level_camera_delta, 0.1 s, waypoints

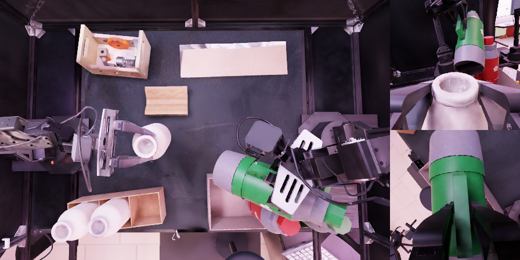R 155 504 -63, -25 95 -20, 51 31 80, 14. L -108 547 -1, 99 6 -12, -13 13 -98, 48. Camera 857, 0 100 7, 100 0 0

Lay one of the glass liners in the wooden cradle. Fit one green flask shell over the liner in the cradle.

R501500505507494508486 L509503522500495502455
